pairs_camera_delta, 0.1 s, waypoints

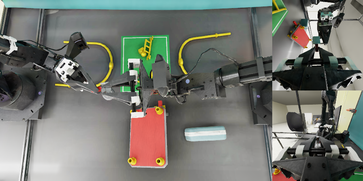R -78 -1 477, -100 5 -6, -6 -97 23, 11. L -115 -4 524, 86 49 -15, -3 -25 -97, 11. Camera 680, -4 -23 -97

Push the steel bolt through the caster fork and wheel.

R: position x=+4 y=+4 z=+11 rotation rx=-0.6 ry=+3.9 rz=+10.1 grip=-11 | L: position x=+0 y=+1 z=+0 rotation rx=-0.1 ry=+0.1 rz=+0.1 grip=-11
